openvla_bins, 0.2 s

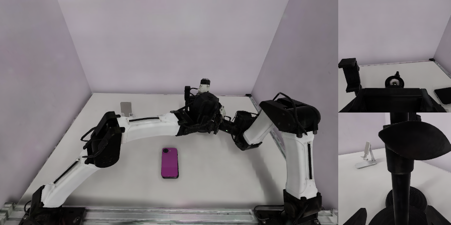R 175 26 819, -83 -34 44, 55 -53 65, 71. L 155 -64 714, 26 -53 81, 97 11 -24, 71. Camera 661, 1 -75 -66

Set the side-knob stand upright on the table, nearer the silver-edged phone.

126 128 129 128 129 130 188 128 128 128 128 128 128 154
